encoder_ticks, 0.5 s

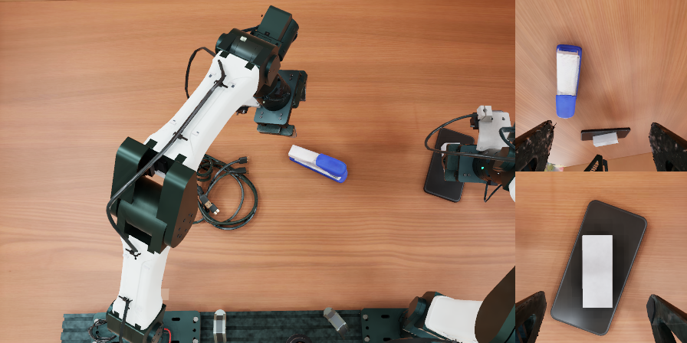R joints -25 87 51 -32 -9 -21, 306 -367 81, 40 -2 -91, -6 -100 -1, 75. L joints -29 126 112 -64 22 -104, 389 -36 126, -1 -43 -90, 96 -27 12, 69. Camera 20 24 888, 32 2 -95, -1 -100 -2
1762,3034,2624,1680,1946,1812,75,1716,3477,3326,1320,2303,864,69

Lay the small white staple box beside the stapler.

1784,3109,2613,1762,1958,1819,75,1716,3477,3326,1321,2303,864,70
